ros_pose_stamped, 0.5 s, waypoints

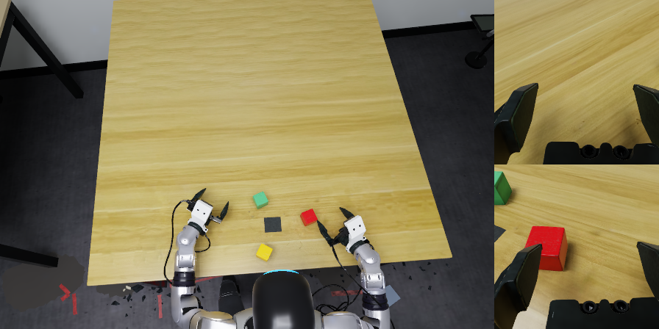R 307 -192 70, 82 43 -36, 46 -89 -1, 82. L 380 171 62, 85 -44 -30, -50 -86 -14, 82. Camera 58 60 1086, 39 1 -92, -2 -100 -1
right_pose: {position: {x: 0.3073, y: -0.1923, z: 0.0702}, orientation: {x: -0.803, y: -0.192, z: -0.546, w: 0.140}}
right_gripper: {position: 0.0818}
left_pose: {position: {x: 0.3798, y: 0.1710, z: 0.0622}, orientation: {x: 0.765, y: -0.251, z: 0.585, w: 0.098}}
left_gripper: {position: 0.0818}

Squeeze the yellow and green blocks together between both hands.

right_pose: {position: {x: 0.2117, y: -0.0252, z: 0.0752}, orientation: {x: -0.775, y: -0.433, z: -0.404, w: 0.223}}
left_pose: {position: {x: 0.3772, y: 0.0653, z: 0.0738}, orientation: {x: 0.754, y: -0.464, z: 0.401, w: 0.236}}
